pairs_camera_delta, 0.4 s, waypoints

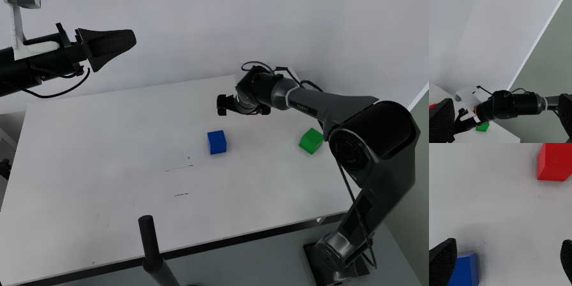R 75 -95 776, -4 10 99, 100 -2 4, 93. L -145 -160 425, 87 -37 31, 44 33 -84, 94. Camera 700, -1 -59 -81

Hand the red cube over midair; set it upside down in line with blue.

R: position x=+63 y=-59 z=+50 rotation rx=+4.2 ry=+3.2 rz=+0.7 grip=+1 | L: position x=+0 y=+0 z=+0 rotation rx=+0.0 ry=-0.1 rz=+0.0 grip=+1
